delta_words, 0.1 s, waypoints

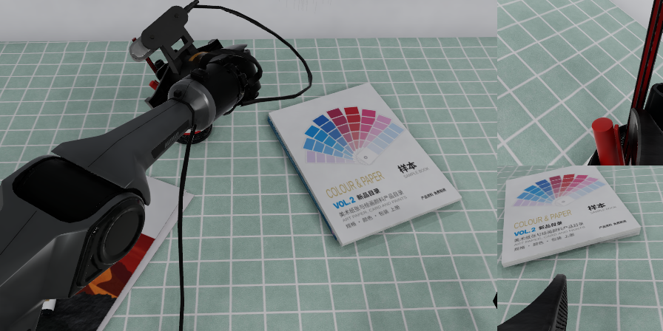R 322 435 158, -15 37 92, 99 10 12, 100. L -134 443 540, -53 52 67, 67 -24 71, 16. Camera 569, 0 79 62, 100 0 0

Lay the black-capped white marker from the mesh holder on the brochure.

R right 0 L left 11 up 50 near 4 tipaway 1 ccw 1 tipright 1 close 16
